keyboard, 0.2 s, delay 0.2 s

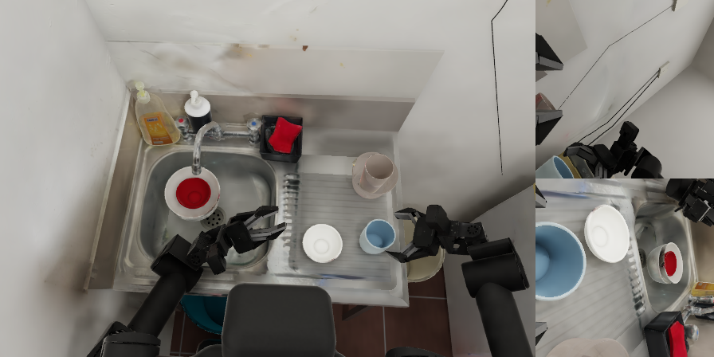R 323 1100 316, -78 57 24, 32 5 95, 97. L 31 1014 326, 90 -33 27, 43 59 -69, 38. Camera 1332, 1 92 39, 100 -1 0

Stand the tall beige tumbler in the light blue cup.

R> d5 r3 w52 i5 e9 j5
